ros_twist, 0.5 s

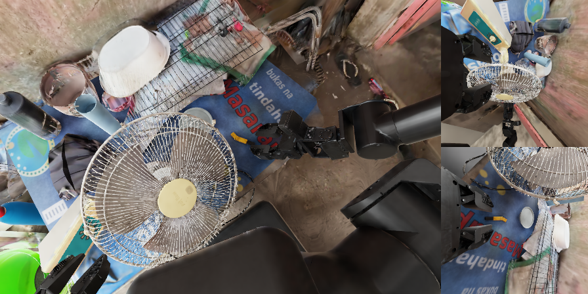R 296 -280 49, 60 38 -70, 54 -84 1, 38. L 254 223 228, 44 -65 -61, -49 -75 44, 59. Camera 157 -37 793, 24 -17 -95, -57 -82 1

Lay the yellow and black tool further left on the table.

right_twist: {linear: {x: 0.031, y: 0.020, z: -0.035}, angular: {x: 0.00, y: 0.00, z: 0.00}}
right_gripper: {position: 0.038}
left_twist: {linear: {x: 0.000, y: 0.000, z: 0.000}, angular: {x: 0.00, y: 0.00, z: 0.00}}
left_gripper: {position: 0.059}
